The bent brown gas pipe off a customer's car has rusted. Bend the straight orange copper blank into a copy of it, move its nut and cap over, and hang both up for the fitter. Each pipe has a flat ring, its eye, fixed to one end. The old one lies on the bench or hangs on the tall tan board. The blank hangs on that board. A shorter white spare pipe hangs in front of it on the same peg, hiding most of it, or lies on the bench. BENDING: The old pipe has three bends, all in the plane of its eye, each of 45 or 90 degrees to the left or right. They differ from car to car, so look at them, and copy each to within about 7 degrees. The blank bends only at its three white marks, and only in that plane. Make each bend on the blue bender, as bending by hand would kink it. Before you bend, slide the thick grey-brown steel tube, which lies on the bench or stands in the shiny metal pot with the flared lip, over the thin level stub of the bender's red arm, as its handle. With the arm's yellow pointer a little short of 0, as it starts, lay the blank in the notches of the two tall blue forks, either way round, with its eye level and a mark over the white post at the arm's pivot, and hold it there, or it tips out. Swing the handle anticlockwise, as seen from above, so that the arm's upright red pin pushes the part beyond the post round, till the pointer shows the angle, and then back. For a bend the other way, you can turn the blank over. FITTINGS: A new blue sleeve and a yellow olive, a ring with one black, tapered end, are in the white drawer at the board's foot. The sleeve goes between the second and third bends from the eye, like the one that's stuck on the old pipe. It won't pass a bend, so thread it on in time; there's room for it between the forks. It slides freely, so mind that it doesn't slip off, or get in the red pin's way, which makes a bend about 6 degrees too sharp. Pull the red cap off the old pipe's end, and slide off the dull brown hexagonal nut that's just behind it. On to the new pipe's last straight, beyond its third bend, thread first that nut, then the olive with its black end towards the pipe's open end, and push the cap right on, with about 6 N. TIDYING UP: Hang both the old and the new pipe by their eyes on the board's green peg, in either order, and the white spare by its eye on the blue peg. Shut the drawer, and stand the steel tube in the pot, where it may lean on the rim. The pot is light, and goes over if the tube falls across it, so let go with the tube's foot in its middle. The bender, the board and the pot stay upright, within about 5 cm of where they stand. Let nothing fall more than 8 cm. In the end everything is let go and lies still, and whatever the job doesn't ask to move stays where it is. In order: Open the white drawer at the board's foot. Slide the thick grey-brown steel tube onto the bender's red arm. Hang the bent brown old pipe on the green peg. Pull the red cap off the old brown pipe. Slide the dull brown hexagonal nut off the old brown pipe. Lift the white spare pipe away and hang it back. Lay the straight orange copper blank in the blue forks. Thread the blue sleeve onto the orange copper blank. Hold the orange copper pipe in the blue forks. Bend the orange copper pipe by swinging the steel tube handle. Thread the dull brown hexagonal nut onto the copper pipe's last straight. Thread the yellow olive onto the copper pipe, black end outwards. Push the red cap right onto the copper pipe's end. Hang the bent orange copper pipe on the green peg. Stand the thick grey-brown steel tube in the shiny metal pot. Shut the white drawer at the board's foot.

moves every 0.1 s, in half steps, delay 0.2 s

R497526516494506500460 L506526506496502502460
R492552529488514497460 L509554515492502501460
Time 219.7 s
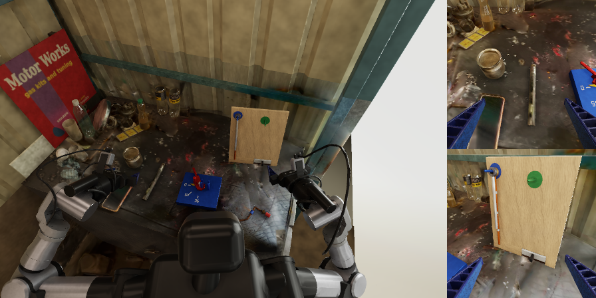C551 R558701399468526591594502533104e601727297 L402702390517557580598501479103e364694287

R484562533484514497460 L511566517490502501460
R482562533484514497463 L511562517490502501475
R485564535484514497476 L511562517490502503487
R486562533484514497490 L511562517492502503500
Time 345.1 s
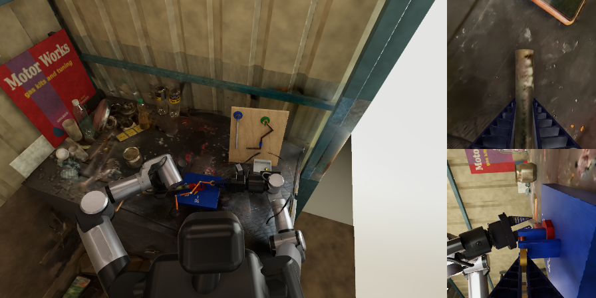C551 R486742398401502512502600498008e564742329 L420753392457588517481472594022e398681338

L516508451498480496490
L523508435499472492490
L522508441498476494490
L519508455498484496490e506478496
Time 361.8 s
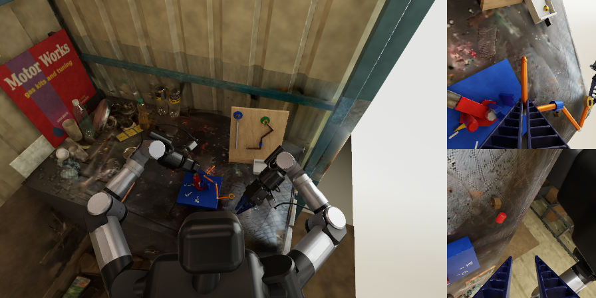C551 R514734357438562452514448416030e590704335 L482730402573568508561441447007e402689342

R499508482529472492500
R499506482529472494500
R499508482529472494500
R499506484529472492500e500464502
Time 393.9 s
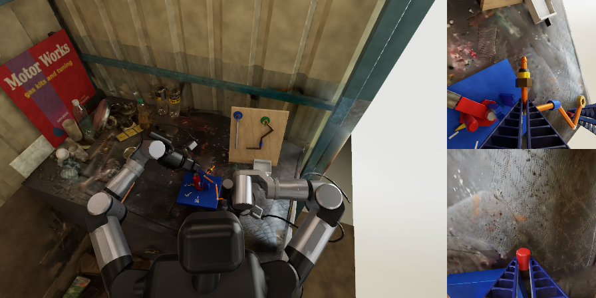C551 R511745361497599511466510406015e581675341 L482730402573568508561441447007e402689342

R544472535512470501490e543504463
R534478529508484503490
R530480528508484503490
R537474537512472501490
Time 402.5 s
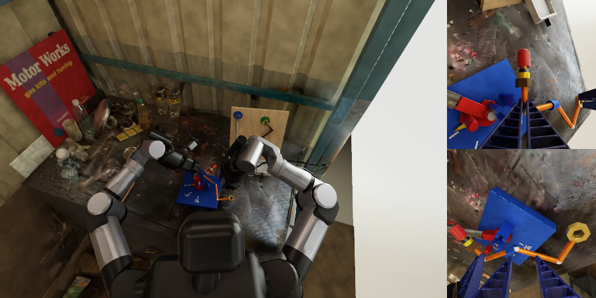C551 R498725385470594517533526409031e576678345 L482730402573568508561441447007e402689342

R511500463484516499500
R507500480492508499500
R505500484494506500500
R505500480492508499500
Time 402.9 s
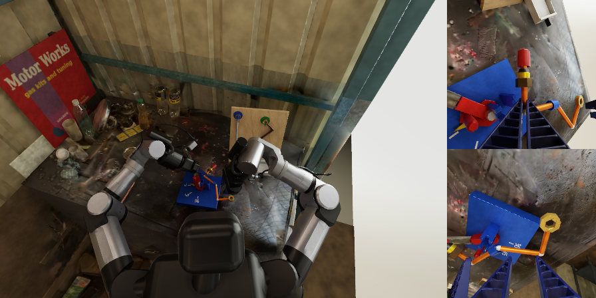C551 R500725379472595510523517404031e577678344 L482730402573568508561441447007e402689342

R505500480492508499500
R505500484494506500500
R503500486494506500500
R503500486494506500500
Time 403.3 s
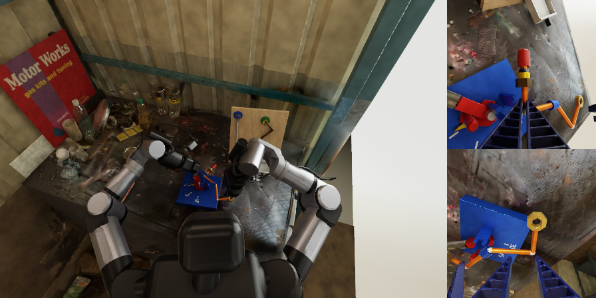C551 R501725376473596507518512402031e578678344 L482730402573568508561441447007e402689342

R503500486494506498500e504486494
R505500488494506498500e505484492
R502498494
hold
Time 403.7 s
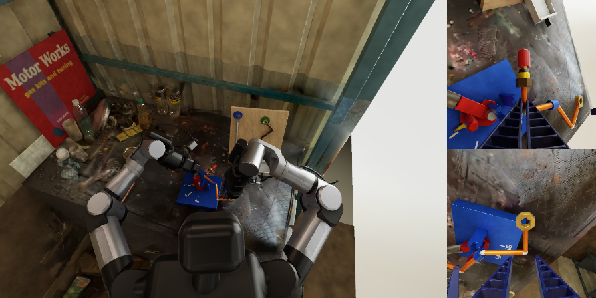C551 R501725373474596503514507401031e578676343 L482730402573568508561441447007e402689342

hold
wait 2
R498516500502500502500
R496528502502500504500
R500526500
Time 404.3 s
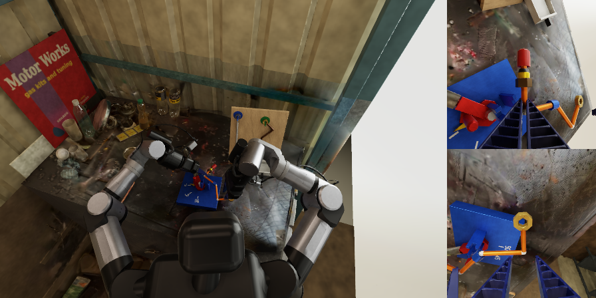C551 R502725372474597503513506401031e579675343 L482730402573568508561441447007e402689342

R498520500
R496518500
R496518500
R498514500500500502500
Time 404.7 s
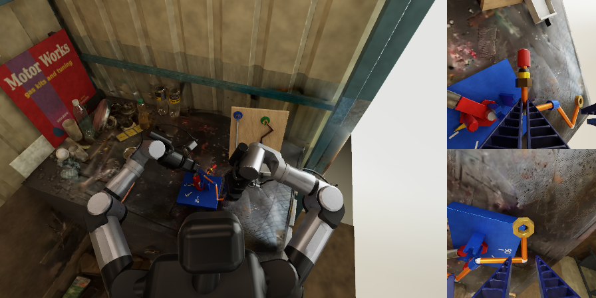C551 R501730373472596504512507401031e580678343 L482730402573568508561441447007e402689342

R498514500
R498514502
R496514500
R496512500
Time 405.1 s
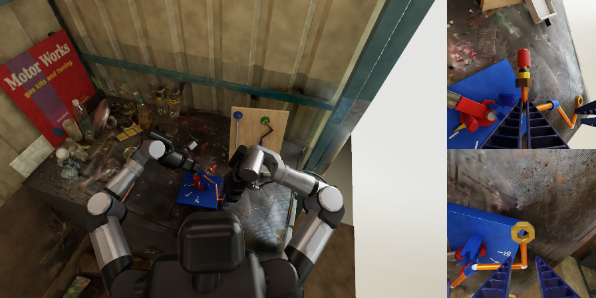C551 R500732373472596504512507401031e581679343 L482730402573568508561441447007e402689342

R498508500500498500469
R500504500500498500469
R500502500500500500484
R500502500500500500494
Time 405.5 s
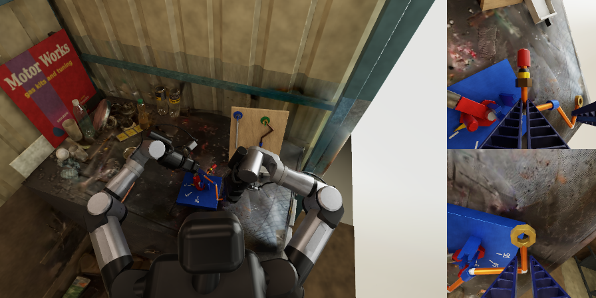C551 R500734373472596503513507401012e580680343 L482730402573568508561441447007e402689342

R500502500500500500494
R500502500500500500494
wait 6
L502500500500500500524
L502500500500500500524
L500500500500500500517
hold
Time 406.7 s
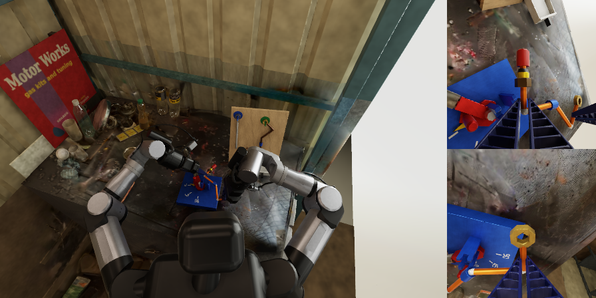C551 R500734373471596503513507401007e581680343 L482730402573568508561441447012e402689342

hold
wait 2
L476482500
L456462499500498502500
R521492522505492492494 L460468505502488504515
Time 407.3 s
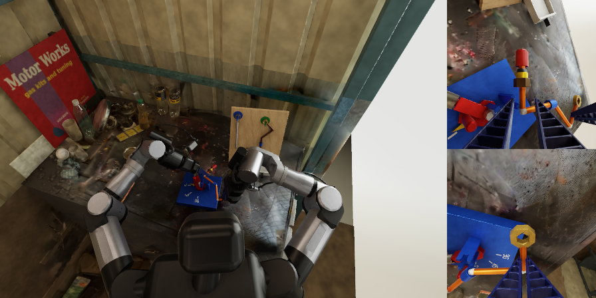C551 R500735372472596503513507401007e581680343 L482730402573568508561440447029e402689342

R541486543507484484494 L477488508504482506515
R544484551505484482494 L484500505504484506508
R544486551505484482494 L486506505504480506500
R548486554507482482494 L485510509503476508500
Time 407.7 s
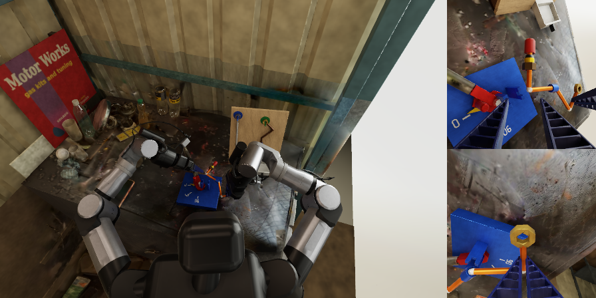C551 R505733378478598504521509403007e578679344 L475725403570569515567443452042e397685338

R547486549505484484494 L488512505501480510500
R545486549505484484494 L489508507503480510500
R548486552507484482494e476470504 L489508509505476508500
R547486547505484482494e478468500 L487508507503478508500
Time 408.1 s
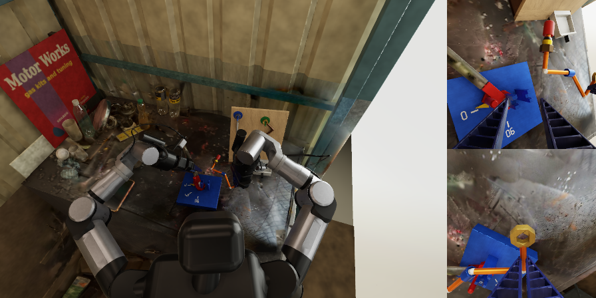C551 R515730388490599506536510407007e573676346 L472726405563573527577447464043e392683335

R547484549507482482494 L487510507503478508500
R548484552507480480494 L487508511503474510500
R539486541505486484494 L490508505503480508500
R533484536505484482494 L489506507503478508500e500492498
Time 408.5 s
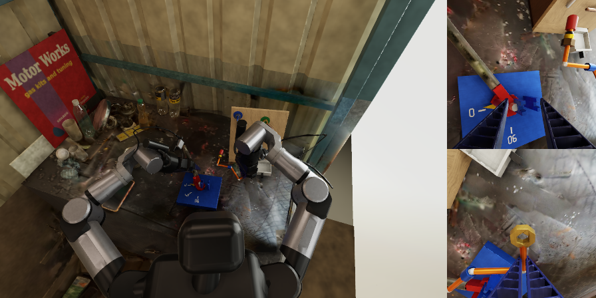C551 R524727398502599511551508414007e568671347 L469727408552575540585453478043e390679333

R539480541508476476494e470468498 L481512513503470512500e506492502
R533478536510474475494e472464496 L487512513505470512500
R530478532512476473494 L487514513505468512500
R522480528510474473494 L484524521503468512500
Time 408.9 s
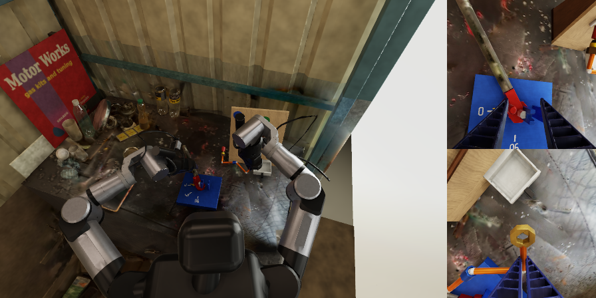C551 R532723406515597517564504424007e563667348 L466729411538577551591459495043e392677333

R520478526510472473494 L484530529503468514500
R520478524510474475494 L481540541503468512500
R517482519508476478494 L483540547503474510500
R511488515505482484494 L483536539501480508500
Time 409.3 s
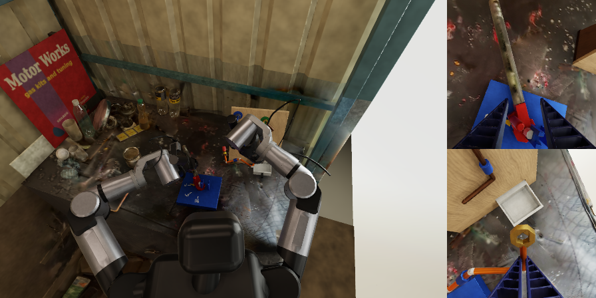C551 R537719412529591529578495437007e559664347 L463733416517578561593467516043e397675336

R509492513505488488494 L488528531502484506500
R507492511503490490494 L490522525502486506500
R507494509503490492494e498486494 L490520521502488506500
R506494506503492492494e498488494 L491516519502490504500
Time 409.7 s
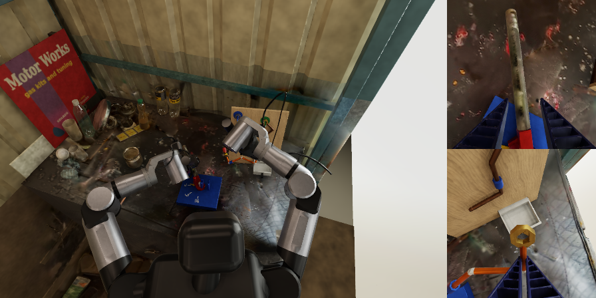C551 R539716415535587536583489446007e559663347 L461739423506577563591470528043e404678341

R508494505502496494494 L493514516502492504500e513516509
R504496504502496496494 L493512512500494502500
R504498504500496496494 L497514508498494500500
R506498504500496496494 L495510510
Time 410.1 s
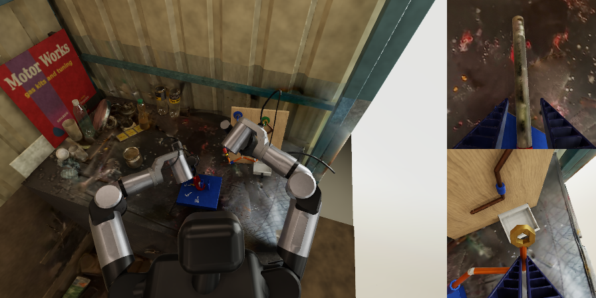C551 R540715416537584539586486451007e559661346 L459742427498576565590473534043e409680343

R506496504502496496494 L495512508500496502500
R504496504502496496494 L491512509502494504500
R502498504 L496512504
L496508502
